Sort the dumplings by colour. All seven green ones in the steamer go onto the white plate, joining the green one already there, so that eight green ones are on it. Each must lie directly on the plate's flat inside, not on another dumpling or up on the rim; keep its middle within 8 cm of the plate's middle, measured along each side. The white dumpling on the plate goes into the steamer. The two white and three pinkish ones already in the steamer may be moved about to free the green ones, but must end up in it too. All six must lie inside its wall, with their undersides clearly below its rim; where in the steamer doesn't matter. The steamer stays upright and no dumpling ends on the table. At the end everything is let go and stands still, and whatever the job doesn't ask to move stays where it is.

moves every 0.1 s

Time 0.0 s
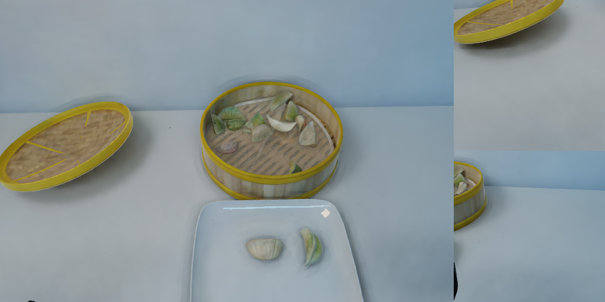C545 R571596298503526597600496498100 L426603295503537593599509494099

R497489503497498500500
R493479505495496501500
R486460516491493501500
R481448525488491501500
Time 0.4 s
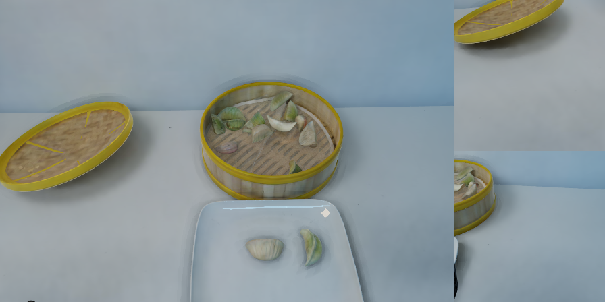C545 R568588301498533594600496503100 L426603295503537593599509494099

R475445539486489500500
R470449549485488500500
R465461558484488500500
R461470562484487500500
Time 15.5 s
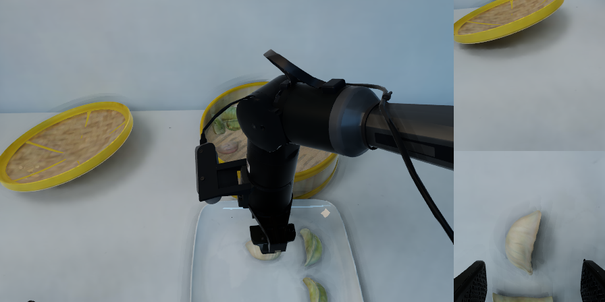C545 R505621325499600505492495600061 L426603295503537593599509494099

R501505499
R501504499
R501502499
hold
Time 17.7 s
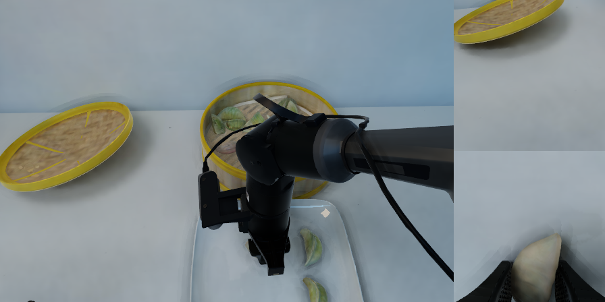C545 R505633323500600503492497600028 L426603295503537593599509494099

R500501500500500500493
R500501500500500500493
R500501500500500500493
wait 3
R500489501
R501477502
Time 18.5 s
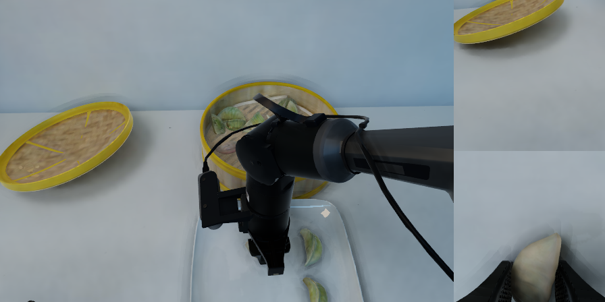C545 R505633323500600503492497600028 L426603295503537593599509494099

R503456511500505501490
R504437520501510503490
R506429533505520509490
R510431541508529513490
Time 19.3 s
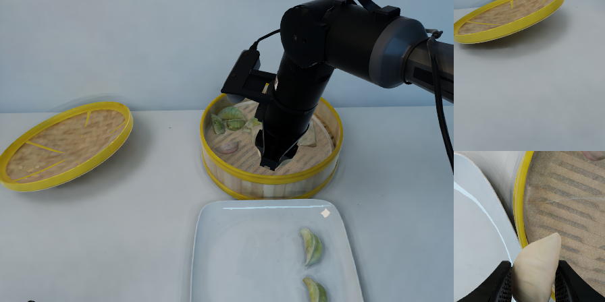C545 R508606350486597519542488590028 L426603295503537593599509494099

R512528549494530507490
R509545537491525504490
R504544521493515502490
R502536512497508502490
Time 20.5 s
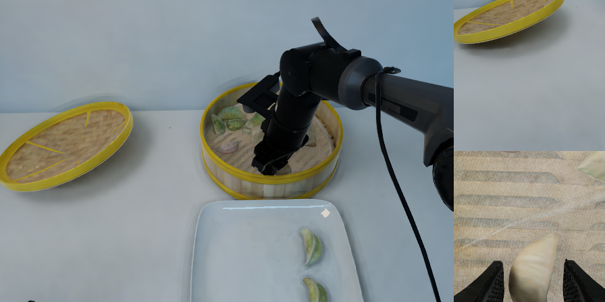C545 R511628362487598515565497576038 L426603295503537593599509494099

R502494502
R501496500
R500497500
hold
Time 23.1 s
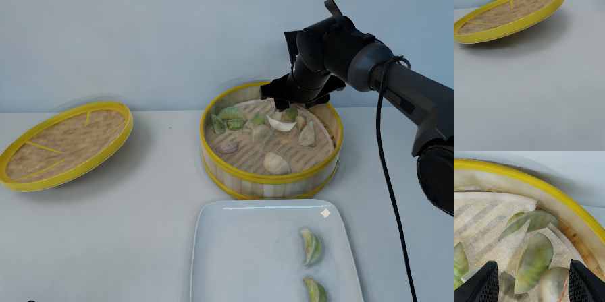C545 R522618395496587550599498511045 L426603295503537593599509494099

hold
R500502500
R500502499
R500502499
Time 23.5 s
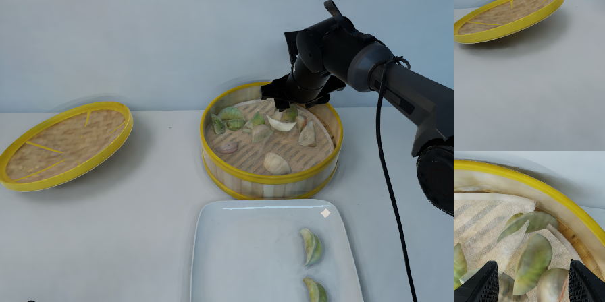C545 R522619395497587550599497511045 L426603295503537593599509494099

hold
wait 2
R499502501500498500500
R498505502499496500500
R498507503499494500500
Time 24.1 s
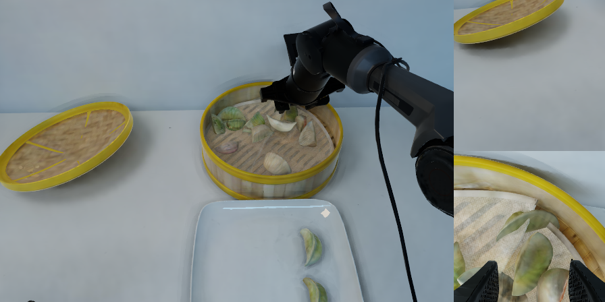C545 R522619395497587550599497512045 L426603295503537593599509494099

R498508504498493501500
R497507505499495502500
R497507507499496502500
R497508507
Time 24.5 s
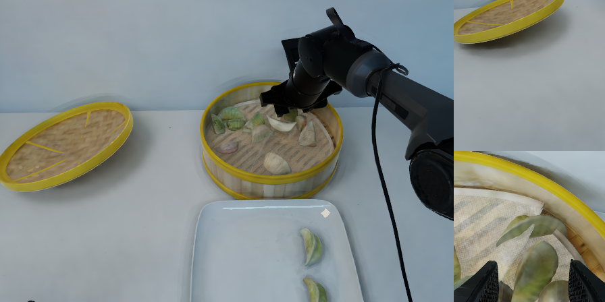C545 R521623397493587549598497518045 L426603295503537593599509494099

R498510507
R499510505
R499510504
R499508503
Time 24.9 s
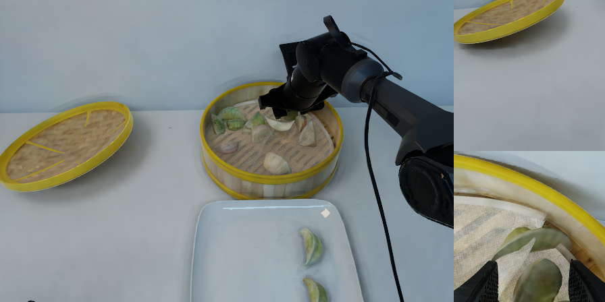C545 R521626399493587549598498519045 L426603295503537593599509494099

R499507502
R500504500499500500493
R500503498499500500493
R500503498498500500486
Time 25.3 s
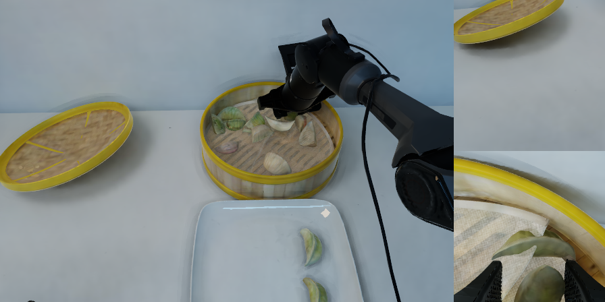C545 R520627400492587549598498519037 L426603295503537593599509494099

R500503498498500500486
R501503498498500500486
R502503498498500500486
R502502498499500500486
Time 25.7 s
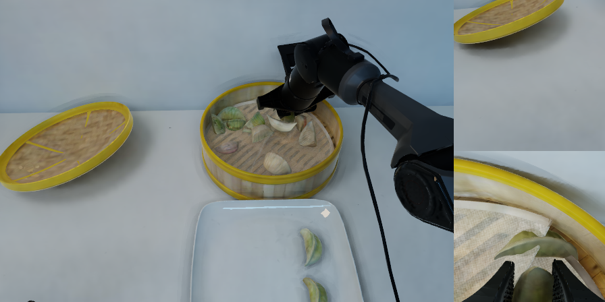C545 R520627400492587549598498519024 L426603295503537593599509494099

R502502498499500500486
R502503498499500500493
R501502498499500500493
R502502498499500499493
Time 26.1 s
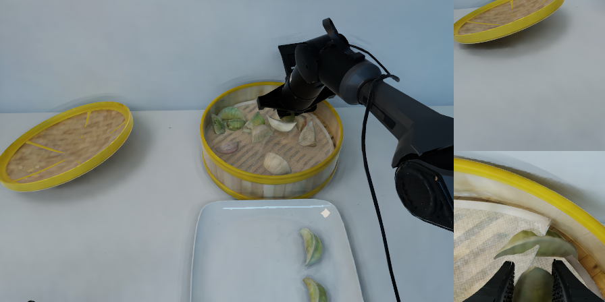C545 R520627400492587549598499519024 L426603295503537593599509494099

R501502498
R501502499
R501502499
R501501499
hold
R501487497
R501474495
R495456479
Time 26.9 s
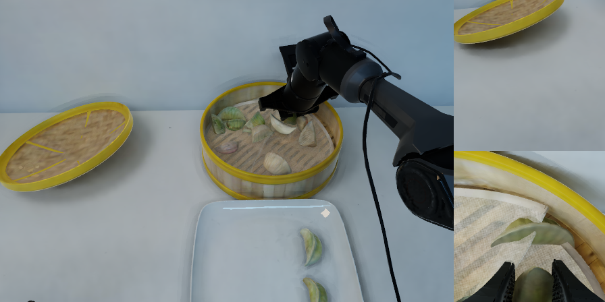C545 R521627397494589545598498519024 L426603295503537593599509494099

R487437467503501501490
R475430454506502502490
R463432445508502503490
R455447437509502503490
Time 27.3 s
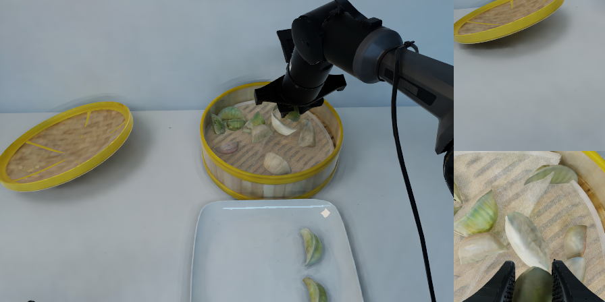C545 R517610379497590544598495517024 L426603295503537593599509494099

R453459433509502504490
R452475432509503504490
R451485432508503505490
R453504436508502505490
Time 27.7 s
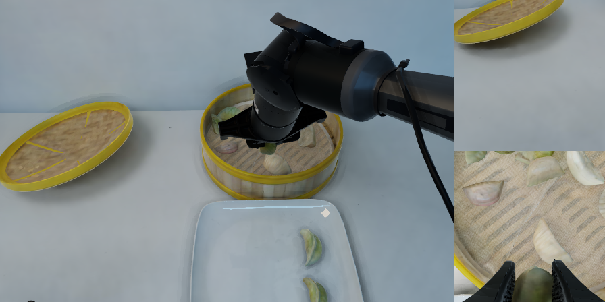C545 R506605358500588547599493514024 L426603295503537593599509494099

R454518440507502506490
R460537453506501506490
R465550465505500507490
R473548481504499507490
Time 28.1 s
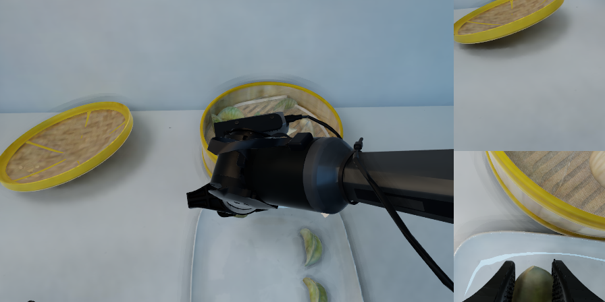C545 R496618339501586550599492512023 L426603295503537593599509494099

R480545491502499506490
R484530498501499505490
R486518500501498505490
R487506501501498505514
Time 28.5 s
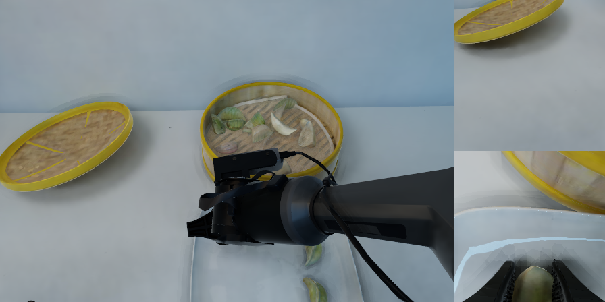C545 R494632337500586550599493511025 L426603295503537593599509494099

R487500501502498505511
R487497501502498504507
R487498500501498504500
R488498500501498504500
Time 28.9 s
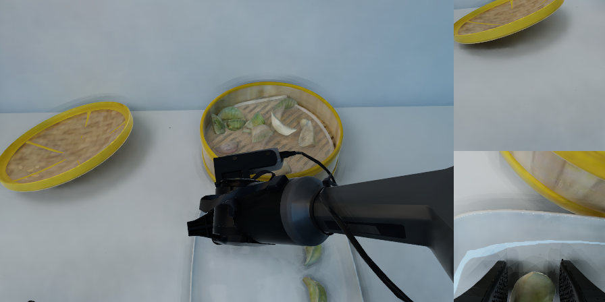C545 R494632337500586551599493511033 L426603295503537593599509494099

R488498500501498504500
R489499500501499504500
R490499500500499503500
R493499499
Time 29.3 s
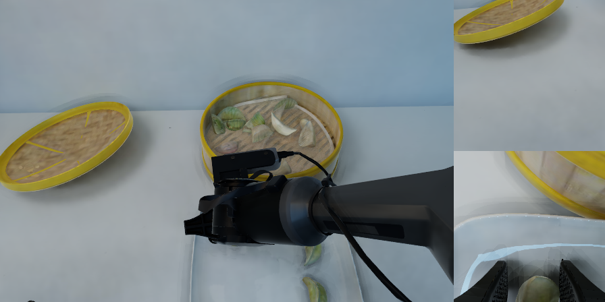C545 R492631338497586552599496511033 L426603295503537593599509494099

R495499499
hold
hold
hold
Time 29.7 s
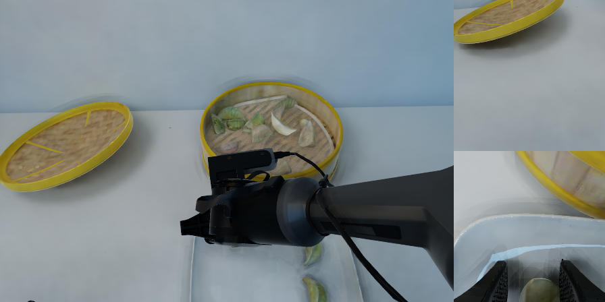C545 R491631337496586552599497512033 L426603295503537593599509494099

hold
hold
hold
hold
R503487503501500500500
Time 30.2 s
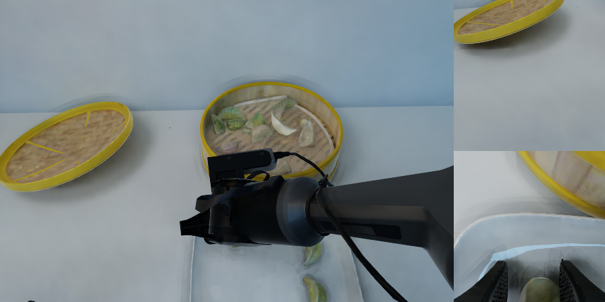C545 R491631337496586551599497512033 L426603295503537593599509494099

R504473505
R512452518504506502508
R518434530508511503508
R528435550512520504500
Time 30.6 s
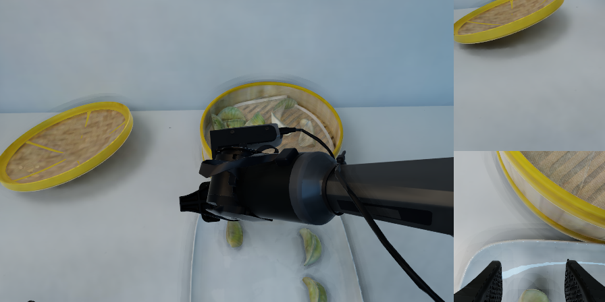C545 R493619343497584555600499507041 L426603295503537593599509494099

R535443562514525504500
R539462572515529505500
R541477579515530504500
R541496581515530504500
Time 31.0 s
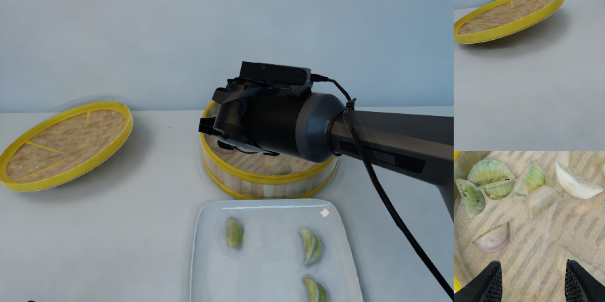C545 R501607363508576565598505481041 L426603295503537593599509494099

R541505580515530503500
R538513574513526503500
R535517569512522502500
R528517553509514501500
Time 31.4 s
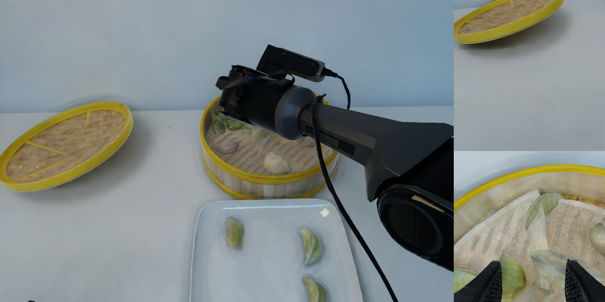C545 R512614390526567569588514454041 L426603295503537593599509494099

R522515538506509500500
R514506521504504499500
R509498511503502499500
R506493505
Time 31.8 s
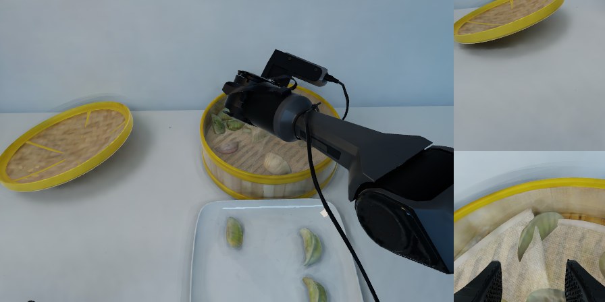C545 R515619396529566570585515450041 L426603295503537593599509494099

R506491504
R506491504
R506491504
R505492504
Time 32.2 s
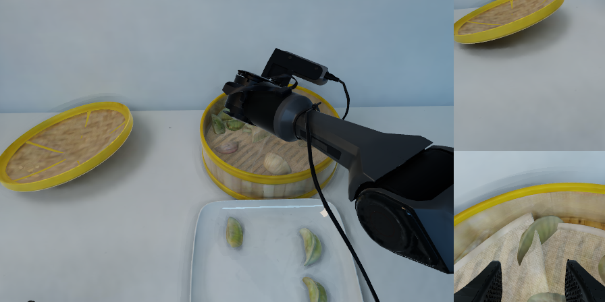C545 R516619397530565570585515450041 L426603295503537593599509494099

R504494503
R502495501
R501497500
R500498500
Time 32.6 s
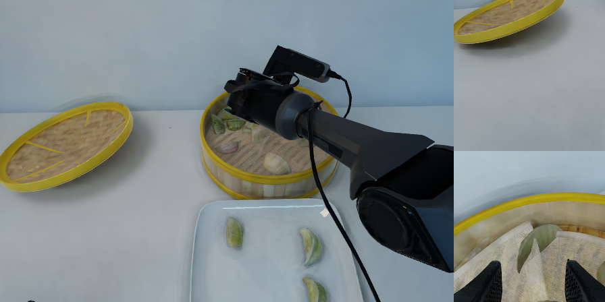C545 R517618397530564571585515450041 L426603295503537593599509494099

hold
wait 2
R502503504
R505507509
R506512513
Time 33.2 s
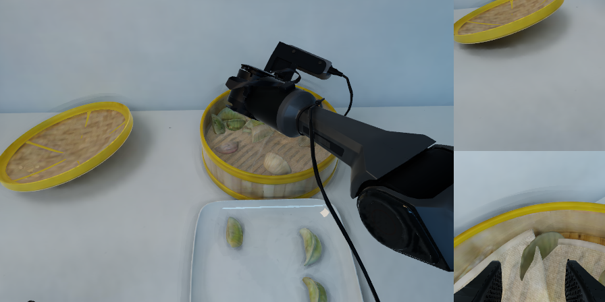C545 R517616399530563572585517449041 L426603295503537593599509494099

R507519514
R506524513
R504525512
R503522510
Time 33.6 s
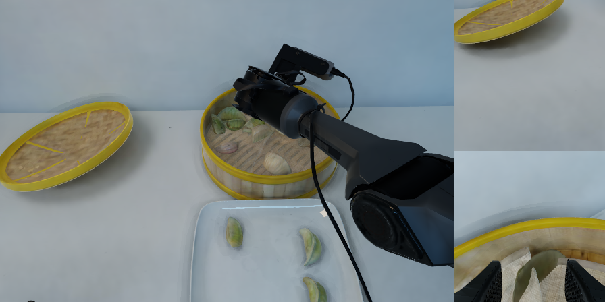C545 R520620403531562572584516449041 L426603295503537593599509494099

R502519508
R501516505
R500514503
R499513501497500500493
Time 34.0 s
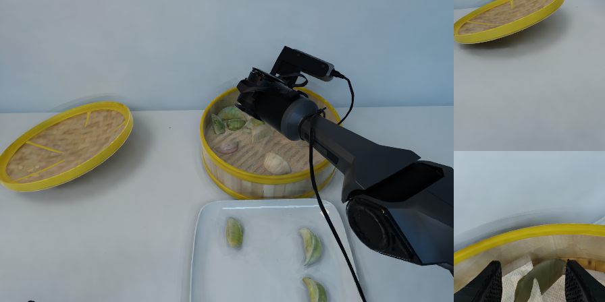C545 R521623406530562572585517450040 L426603295503537593599509494099

R499513500497500500493
R499512495497500500486
R499512491498499500487
R499512488498499500486
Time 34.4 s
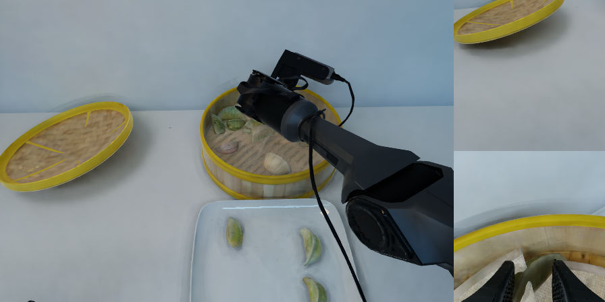C545 R521624405531564570584515448022 L426603295503537593599509494099

R497509489499499500491
R497508492499499500488
R497508495499499500490
R497509497499499500492
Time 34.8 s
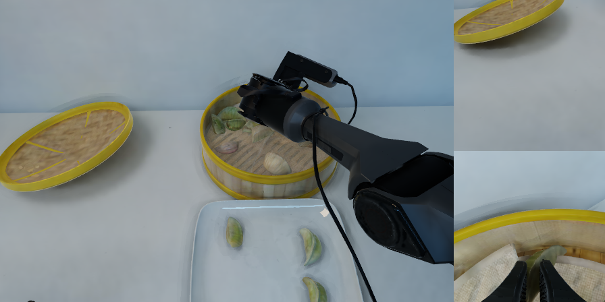C545 R522624403531563571584516448009 L426603295503537593599509494099

R497510497498499499494
R496510497498499499495
R496509497498499499495
R497509498
R498508498
R498508498
R498507498
R499507498
R499506498
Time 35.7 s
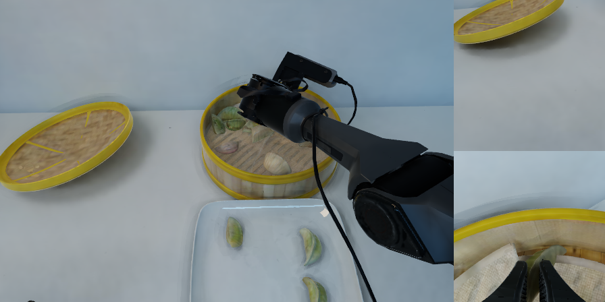C545 R522624403531563571584516448008 L426603295503537593599509494099

R499506498
R499506498
R499506498
R499505498
R499505499
R499505499
R499504499499500500534
R499504499499499500534
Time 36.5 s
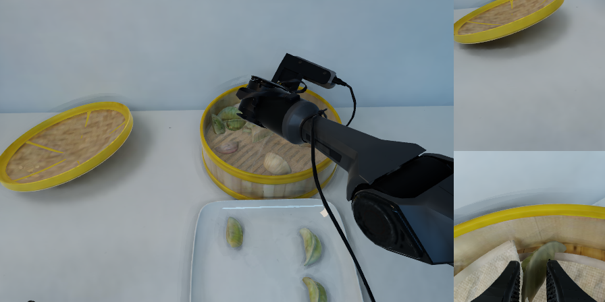C545 R522625403532563571584515448017 L426603295503537593599509494099

R500503499500500501524
R501500500500500501506
R502497500
R502498500
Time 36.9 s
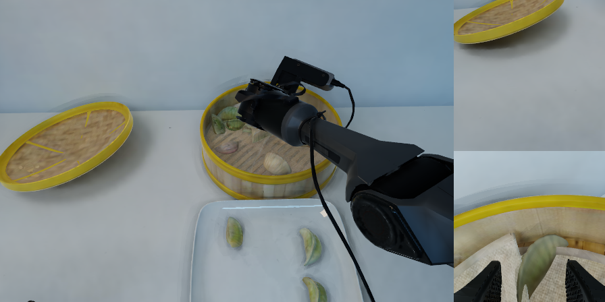C545 R521626403531564570585514449041 L426603295503537593599509494099

R502498500
R502496501500500500500
R503494502499499498500
R503495503497498497500
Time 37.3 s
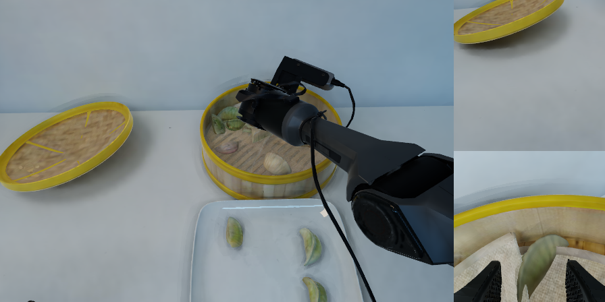C545 R521626403531564570586513450041 L426603295503537593599509494099

R502496504497497497500
R502496504497497497500
R502497504497497497500
R502497504497497497500
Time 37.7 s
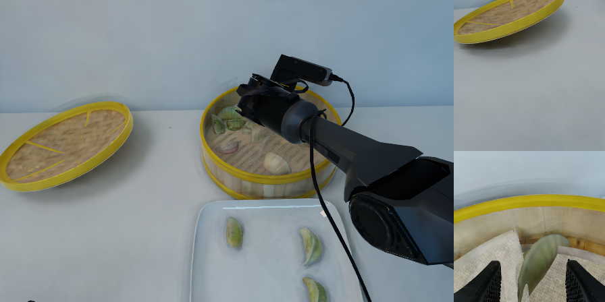C545 R521627403531566568587509452041 L426603295503537593599509494099

R503498504497496497500
R503498504497496497500
R504499504497496497500
R504499505497496497500
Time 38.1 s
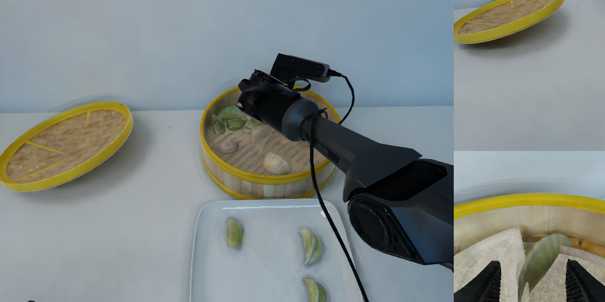C545 R521627402530569566590503456041 L426603295503537593599509494099

R504499505497496498500
R505499505498497498500
R505500505499497498500
R505499505499498499493
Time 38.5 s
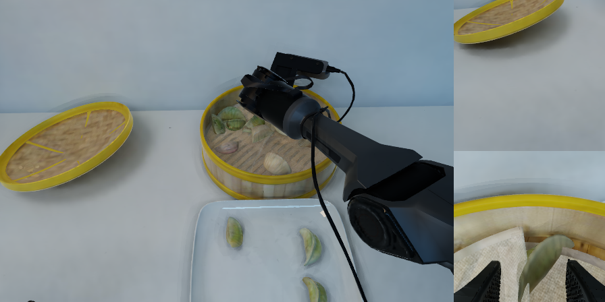C545 R520627403529570565591501459041 L426603295503537593599509494099

R505499505500499499493
R505500504500500499486
R506500503500500499486
R506500503500500499486
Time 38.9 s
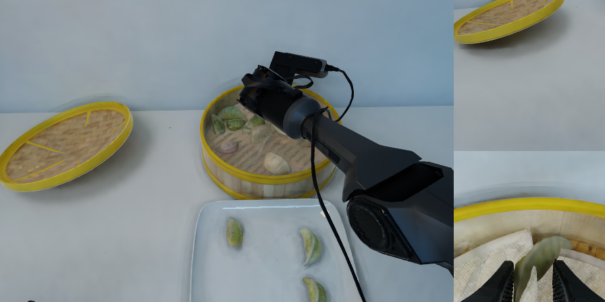C545 R519627403527570566592501461023 L426603295503537593599509494099

R506500502500501499486
R507500501500501499487
R507500501500502499489
R507500500499502499490
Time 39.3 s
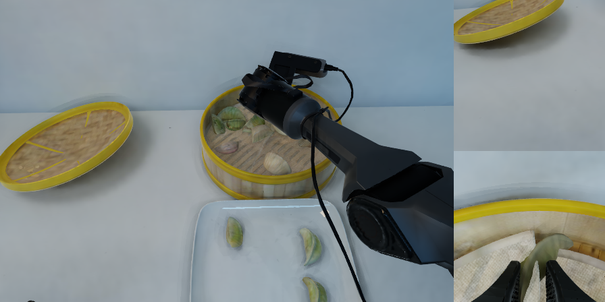C545 R519627404527570567592502461017 L426603295503537593599509494099

R506499500499502499494
R506500500499501499494
R506500500500501499493
R505500500
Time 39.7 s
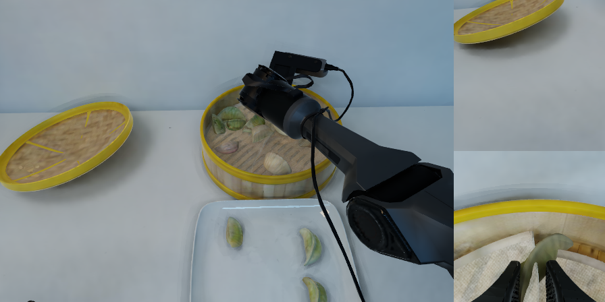C545 R519627404527570566592501461016 L426603295503537593599509494099

R505500500
R504500500
R504500500
R504500500
R504500500
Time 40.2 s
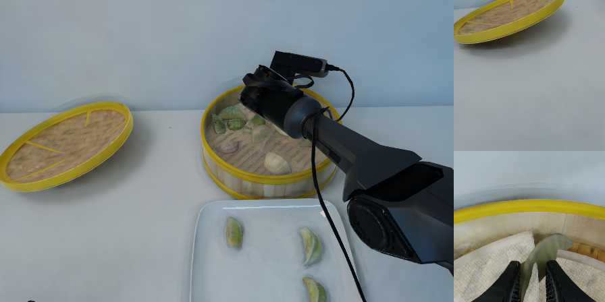C545 R520627404527570566592501461016 L426603295503537593599509494099

R503500500
R503500500
R502500500
R502500500
